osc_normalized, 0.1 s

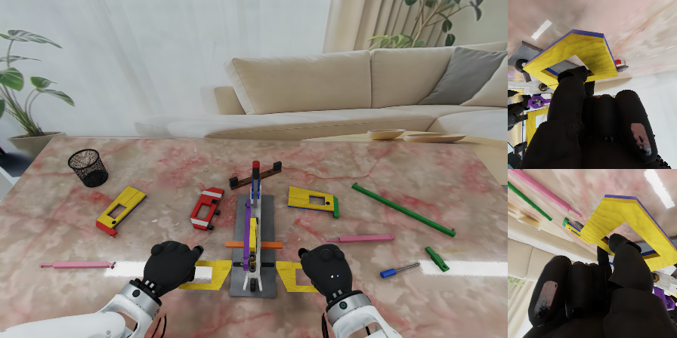R 368 -154 71, 34 30 -89, -93 1 -36, 11, tips 7 -145 184, 14 -154 178, -26 -133 97, -14 -131 88, 7 -125 77. L 374 117 71, 32 -36 -88, 93 -3 36, 12, tips -34 139 189, -30 144 180, -41 124 94, -31 126 85, -12 122 85. Camera 96 -12 689, 68 -1 -73, 0 -100 1

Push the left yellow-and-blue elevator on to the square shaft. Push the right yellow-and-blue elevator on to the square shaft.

[-0.005, 0.003, -0.003, 0.000, 0.000, 0.000, 1.00, 0.000, 0.000, 0.000, 0.000, 0.000, 0.000, 0.000, 0.000, 0.000, 0.000, 0.000, 0.000, 0.000, 0.000, 0.000, -0.001, -0.002, 0.000, 0.000, 0.000, 0.000, 1.00, 0.000, 0.000, 0.000, 0.000, 0.000, 0.000, 0.000, 0.000, 0.000, 0.000, 0.000, 0.000, 0.000, 0.000, 0.000]
